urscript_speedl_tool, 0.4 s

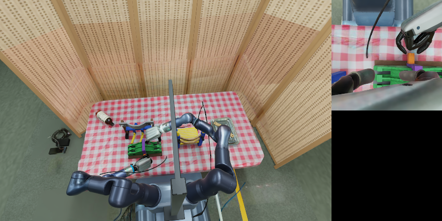R -105 1074 471, 4 93 -36, -99 0 -11, 38, tips -11 90 122, -27 121 149, -30 76 98, -43 78 82, -58 81 72. L -177 1213 416, -7 76 64, 100 0 10, 33, tips -3 90 120, 15 116 148, 17 78 90, 32 83 76, 51 85 69. Camera 1282, -2 83 56, 100 2 0

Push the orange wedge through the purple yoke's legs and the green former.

speedl(in_tool([0.023, -0.033, -0.016, -0.02, 0.00, 0.03]), a=5) # right
rq_move(137) # right
set_thumb([0.000, 0.000, 0.000]) # right
set_index([0.000, 0.000, 0.000]) # right
set_middle([0.000, 0.000, 0.000]) # right
set_ring([0.000, 0.000, 0.000]) # right
set_little([0.000, 0.000, 0.000]) # right
speedl(in_tool([-0.013, 0.000, -0.069, 0.00, 0.00, -0.01]), a=5) # left
rq_move(138) # left
set_thumb([0.001, -0.003, 0.004]) # left
set_index([0.000, 0.005, 0.001]) # left
set_middle([0.000, 0.000, 0.000]) # left
set_ring([0.000, 0.000, 0.000]) # left
set_little([0.000, 0.000, 0.000]) # left
